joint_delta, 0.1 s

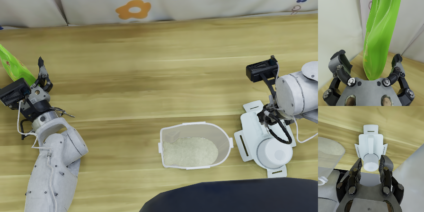R joints 16 -33 -35 -110 15 37 56, 342 -262 115, -1 0 -100, 21 -98 0, 51. L joints 79 -77 -72 -69 57 37 27, 522 378 106, 88 48 0, 48 -88 0, 119. Camera 186 35 1033, 22 -2 -97, -8 -100 0

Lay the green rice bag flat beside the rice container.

R504503501496500502502501 L500500500500500499500459
